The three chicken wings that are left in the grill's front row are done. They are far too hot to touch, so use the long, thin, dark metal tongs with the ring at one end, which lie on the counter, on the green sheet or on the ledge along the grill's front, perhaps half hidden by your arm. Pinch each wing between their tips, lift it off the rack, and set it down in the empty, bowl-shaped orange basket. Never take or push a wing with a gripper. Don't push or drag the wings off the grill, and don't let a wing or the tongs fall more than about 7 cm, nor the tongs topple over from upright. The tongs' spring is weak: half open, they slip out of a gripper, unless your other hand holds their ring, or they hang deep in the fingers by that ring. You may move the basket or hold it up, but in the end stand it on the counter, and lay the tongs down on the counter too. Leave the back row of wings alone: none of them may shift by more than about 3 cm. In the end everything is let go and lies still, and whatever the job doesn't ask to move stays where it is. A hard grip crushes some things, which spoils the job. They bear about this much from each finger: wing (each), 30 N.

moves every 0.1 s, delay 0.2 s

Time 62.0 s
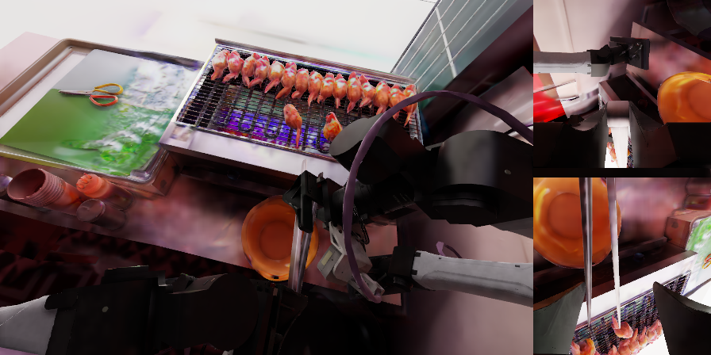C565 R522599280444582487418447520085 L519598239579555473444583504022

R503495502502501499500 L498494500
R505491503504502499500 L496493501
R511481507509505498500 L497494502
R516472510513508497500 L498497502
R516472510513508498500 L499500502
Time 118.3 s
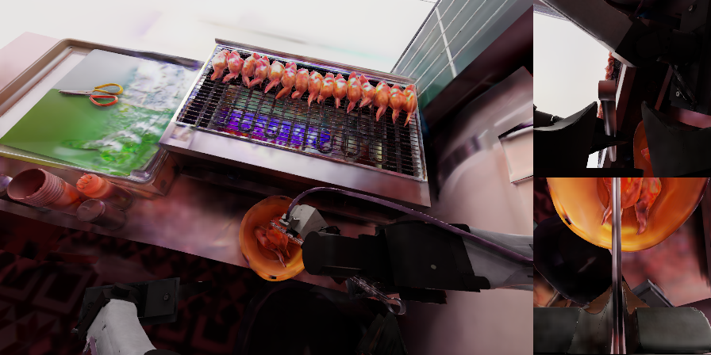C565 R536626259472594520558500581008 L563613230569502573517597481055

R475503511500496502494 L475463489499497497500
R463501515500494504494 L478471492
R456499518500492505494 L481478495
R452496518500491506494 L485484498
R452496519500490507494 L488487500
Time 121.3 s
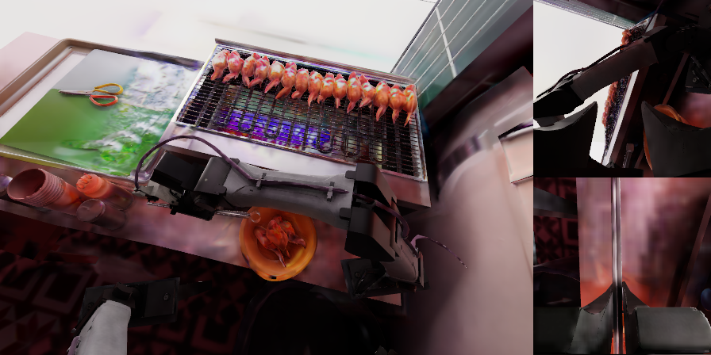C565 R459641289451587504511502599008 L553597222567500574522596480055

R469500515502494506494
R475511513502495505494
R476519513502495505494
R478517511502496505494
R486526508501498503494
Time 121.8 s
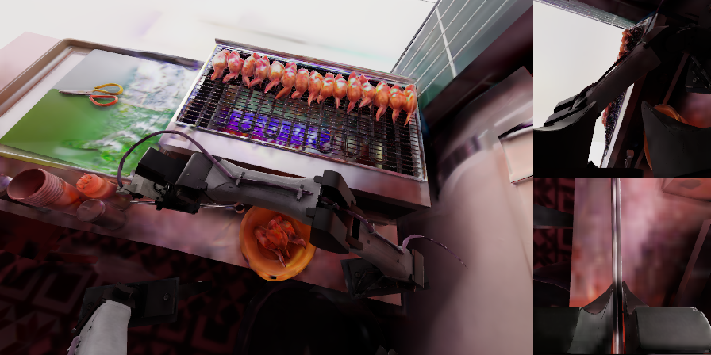C565 R447645294447585502502499600008 L553597222567500574522596480055

R490530507500499503494
R493532505500500504494
R500544503
R506552501498501497494
R503538502
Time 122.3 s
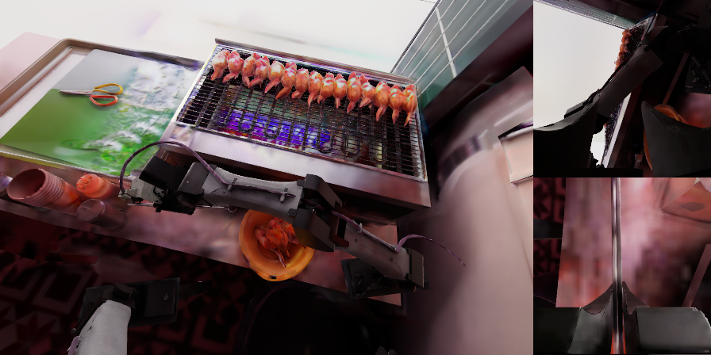C565 R441656296442581502500497600008 L553597222567500574522596480055

R503533502
R501529503
R501524503
R502523502
R503517502
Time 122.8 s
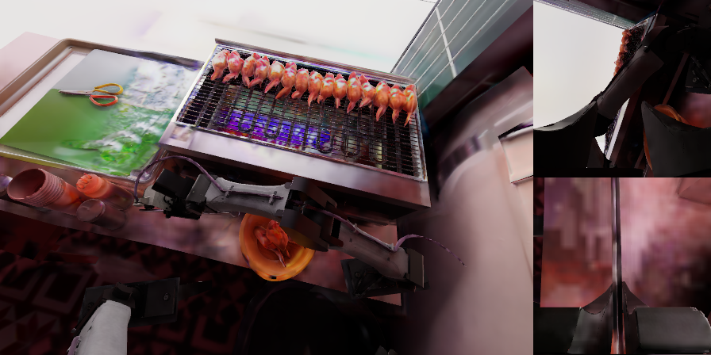C565 R442668296443582502499497600008 L553597222567500574522596480055

R501512503
R501508503
R500507503
R500507503499501501540
R500507503499501501540
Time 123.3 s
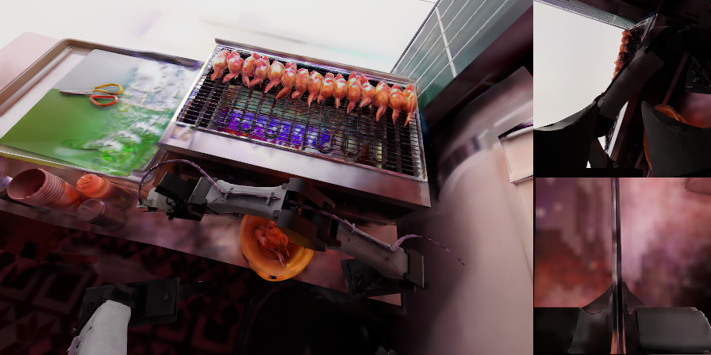C565 R443672295444583502499498600008 L553597222567500574522596480055

R502508502499501500540
R503508501499500499527
R503507499499500499521
R502505499499500499508
R501502499
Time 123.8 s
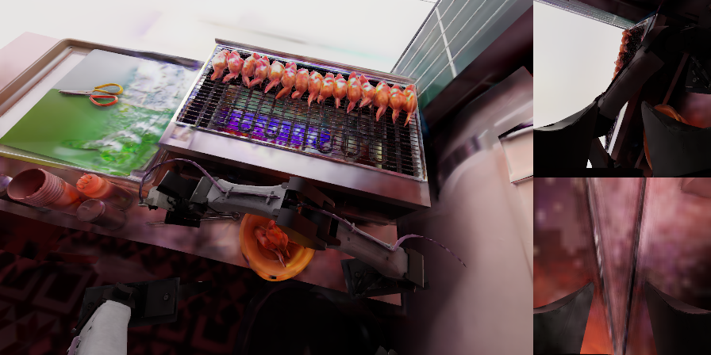C565 R443672296443582502500498600068 L553597222567500574522596480055

hold
hold
R499492500
R499486500
R499471501
R496456501
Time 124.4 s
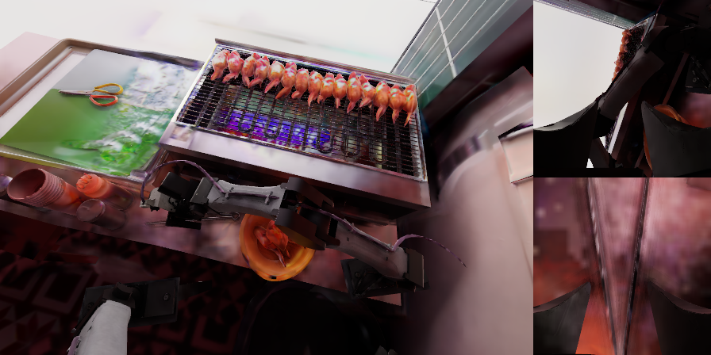C565 R443674296444583501500498600072 L553597222567500574522596480055

R492454503501500504500
R486440505503500507500
R485430505503500508500
R483427506504500509500
R482425507504500511500
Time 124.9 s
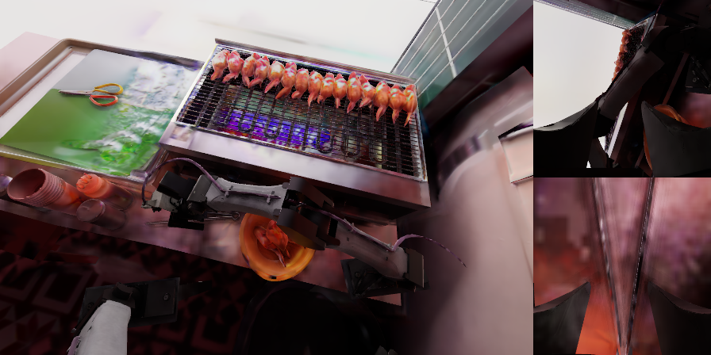C565 R447672295451587499500501600072 L553598222567500574522596480055

R483428507504500510500
R486433505504500509500
R486439505504500509500
R489446504503500508500
R489450504503500508500
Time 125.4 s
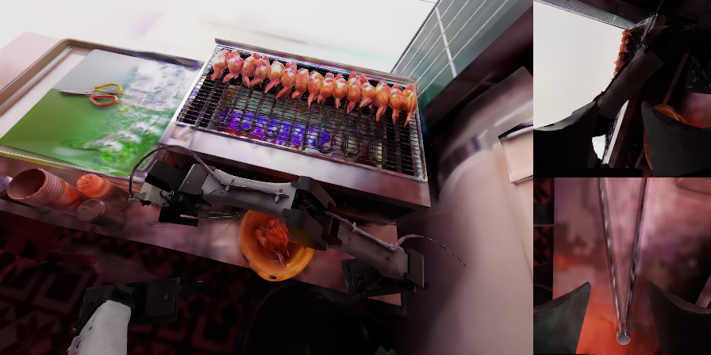C565 R445660295450586499500501600072 L553598222567500574522596480055

R489453504503500508500
R492456503503500507500
R492457503503500507500
R493457503502500506500
R492457503503500507500
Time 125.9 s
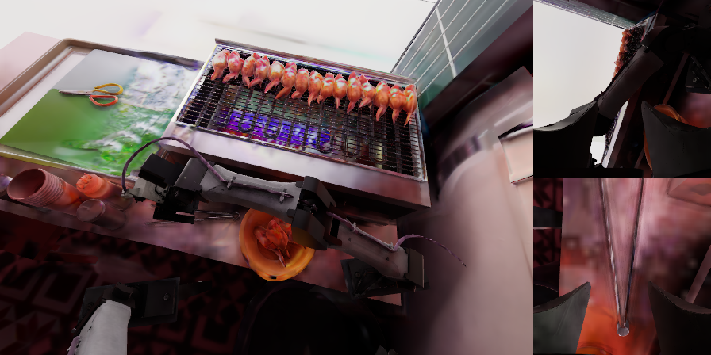C565 R445654295449586500500500600072 L553598222567500574522596480055

R490464504503500508500
R494476503502500505500
R495476502502500504500
R495476502502500505500
R495478503502500505500
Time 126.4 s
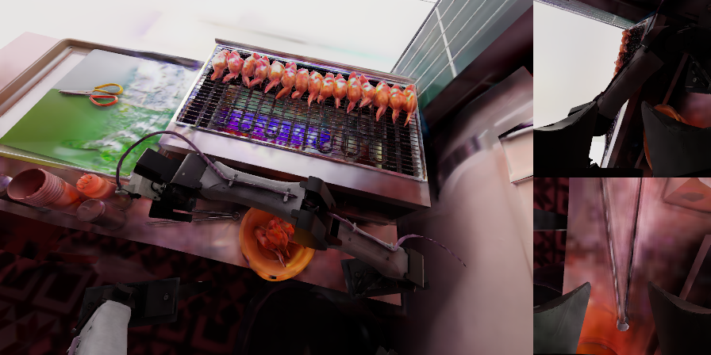C565 R444649296447585500500500600072 L553598222567500574522596481055

R497482502501500503500
R499483501
R497483501501500503500
R496489501501500503500
R499496500
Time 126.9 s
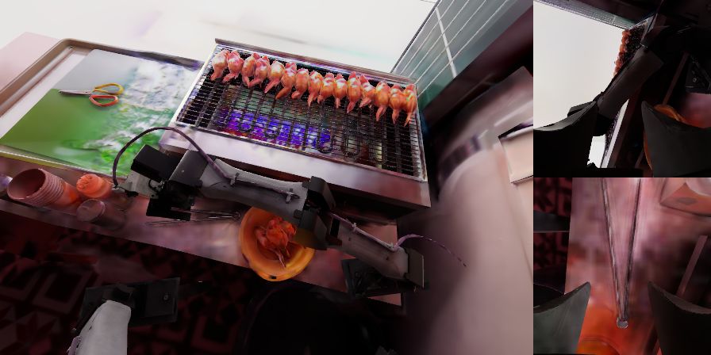C565 R443645296445583501500499600072 L553598222567500574522596481055

R501497500
R501497500
hold
R501502500
R502504499
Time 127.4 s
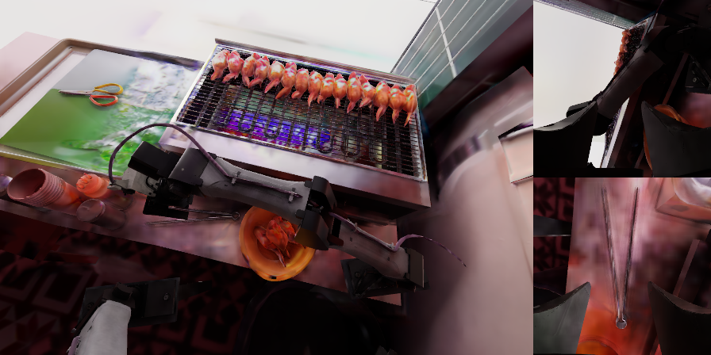C565 R442643296443582501500498600072 L553598222567500574522596481055

R501504499
R501503500
hold
hold
hold
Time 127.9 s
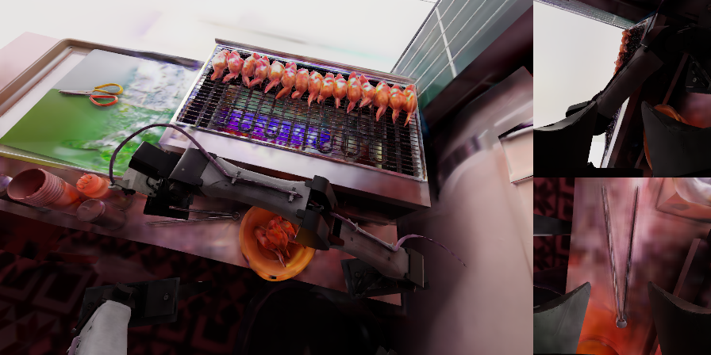C565 R443644296444583501500498600072 L553598222567500574522596481055

hold
hold
hold
hold
hold
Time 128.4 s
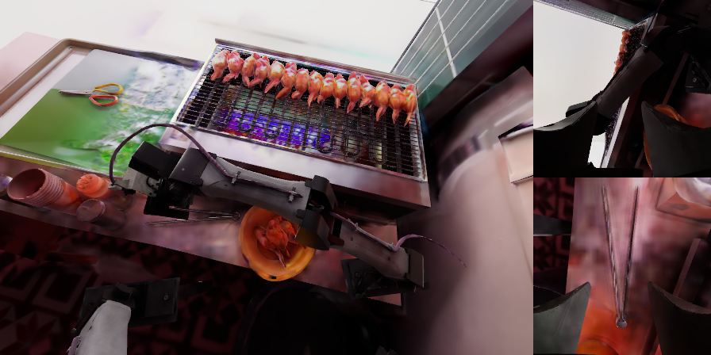C565 R443644296444583501500498600072 L553598222567500574522596481055

hold
hold
hold
hold
hold
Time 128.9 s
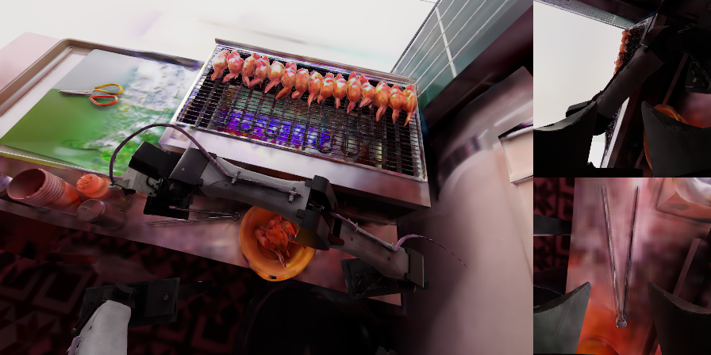C565 R443644296444583501500499600072 L553598222567500574522596481055

done
